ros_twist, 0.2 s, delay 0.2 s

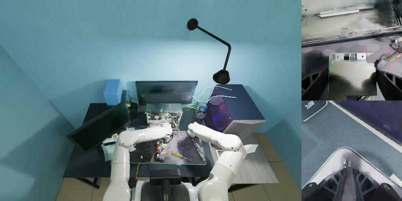R 495 -368 27, 28 -36 -89, -80 -60 0, 12. L 491 -66 52, 34 -6 -94, -18 -98 0, 68. Camera -50 56 1165, 65 -1 -76, -3 -100 -1

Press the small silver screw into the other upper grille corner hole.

right_twist: {linear: {x: 0.006, y: -0.014, z: -0.009}, angular: {x: 0.15, y: 0.12, z: -0.02}}
right_gripper: {position: 0.011}
left_twist: {linear: {x: 0.000, y: 0.000, z: 0.000}, angular: {x: 0.00, y: 0.00, z: 0.00}}
left_gripper: {position: 0.027}
